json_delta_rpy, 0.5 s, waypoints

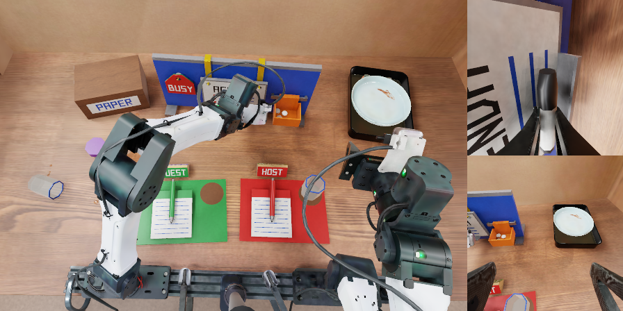R 233 -284 267, 90 -14 -42, -16 -99 -1, 94. L 477 0 85, 73 -5 -68, -68 6 -73, 15. Camera -47 1 799, 45 0 -89, 1 -100 1

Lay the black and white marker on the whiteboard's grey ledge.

{"right": {"position": {"x": -0.9, "y": -0.3, "z": -0.1}, "rotation": {"roll": -0.1, "pitch": 0.1, "yaw": 0.0}}, "left": {"position": {"x": 1.7, "y": 2.2, "z": -8.9}, "rotation": {"roll": 0.2, "pitch": 0.5, "yaw": 0.1}, "grip": 0.00}}
